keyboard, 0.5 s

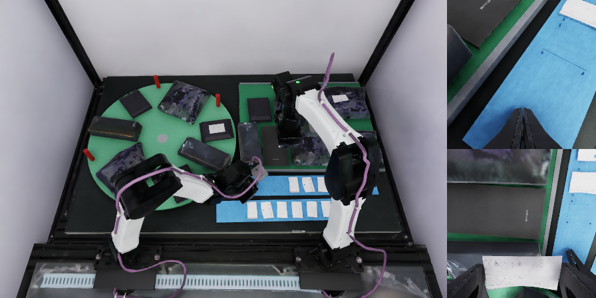R 180 810 513, -2 100 4, 6 4 -100, 56. L 92 949 415, 62 68 39, 52 0 -85, 0. Camera 965, -2 86 51, 100 2 0

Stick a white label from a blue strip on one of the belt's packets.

R> a46 f10 w31 i1 q1 x5 L> w1
